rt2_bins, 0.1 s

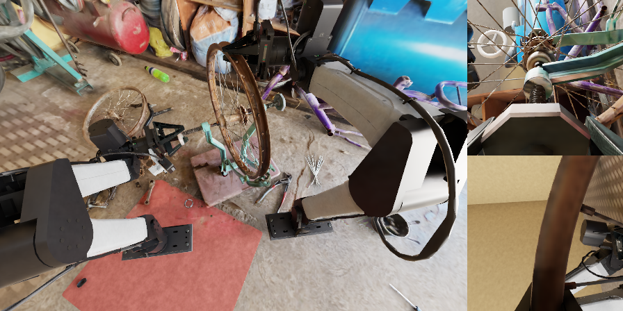R 327 -38 591, 6 100 0, -3 1 -100, 15. L 271 119 388, 29 -96 -1, 16 6 -99, 65. Camera -60 -3 790, 51 -6 -86, -12 -99 0

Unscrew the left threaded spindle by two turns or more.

0 128 128 128 128 128 128 255 128 128 127 120 154 128 119
